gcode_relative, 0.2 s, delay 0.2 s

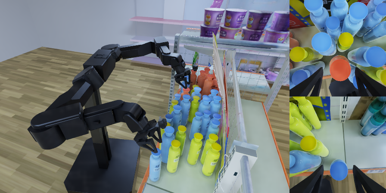R 495 -500 219, 60 -19 -78, -28 -96 1, 53. L 648 -28 237, 48 -20 -85, -38 -93 0, 57. Base. Camera 501 -960 770, -10 82 -56, 99 12 0

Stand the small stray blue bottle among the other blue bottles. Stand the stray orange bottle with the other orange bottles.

T1 G91 G1 X-1.2 Y0.2 Z-7.8 A0.1 B0.3 C0.0 S53.3
T2 G91 G1 X0.1 Y0.0 Z-7.6 A0.1 B0.2 C-0.1 S58.6
